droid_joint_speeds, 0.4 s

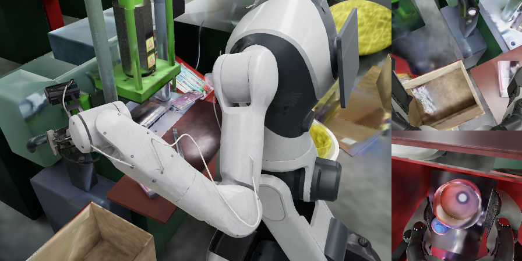R joints 3 -35 -58 -80 -64 -37 -19, 267 -324 32, -22 43 -88, 97 17 -16, 70. L joints 101 -53 -144 -121 12 -33 -80, 357 445 419, 76 -30 -58, -40 -92 -4, 121. Camera -201 840 922, 38 -69 -62, -87 -48 1

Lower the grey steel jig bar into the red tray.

[0.10, 0.06, -0.02, -0.09, -0.01, -0.05, 0.04, 0.42, 0.00, 0.00, 0.00, 0.00, 0.00, 0.00, 0.00, 0.00]
